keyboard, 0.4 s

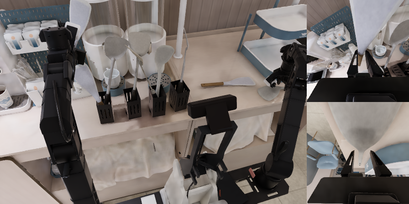R 660 736 774, 29 95 11, -30 -2 95, 45. L -288 421 633, -19 33 93, 93 37 6, 20. Camera 769, 0 74 67, 100 0 0

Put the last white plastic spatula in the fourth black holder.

R> d2 f8 w1 x1 L> d105 f25 s18 i7 l19 x20
